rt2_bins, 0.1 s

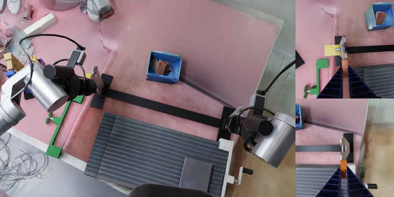R 387 -250 190, 39 6 -92, -14 -98 -12, 13. L 465 265 190, 43 -18 -88, -15 -98 12, 13. Camera 137 17 1105, 31 4 -95, 13 -99 0

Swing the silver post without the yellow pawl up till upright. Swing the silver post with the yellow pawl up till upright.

0 128 128 128 128 128 128 255 128 128 128 128 128 128 255
